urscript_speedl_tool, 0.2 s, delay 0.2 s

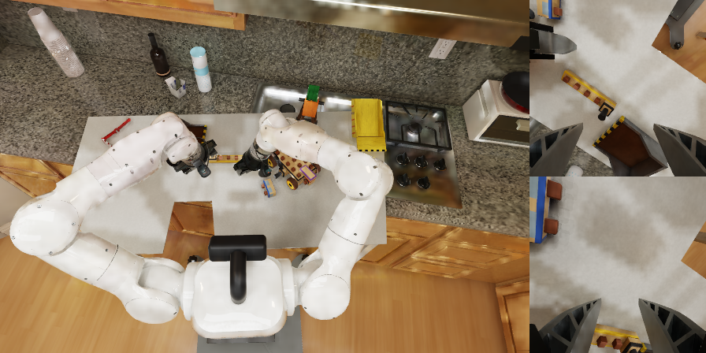R -58 980 562, -37 93 -1, -77 -31 -56, 37. L -191 860 530, 4 94 33, -81 22 -54, 66. Camera 1085, 2 88 48, 100 -2 0

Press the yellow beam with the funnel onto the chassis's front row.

speedl(in_tool([-0.048, -0.005, 0.025, -0.08, -0.05, -0.74]), a=5) # right
rq_move(143) # right
speedl(in_tool([0.000, 0.000, 0.000, 0.00, 0.00, 0.00]), a=5) # left
rq_move(57) # left
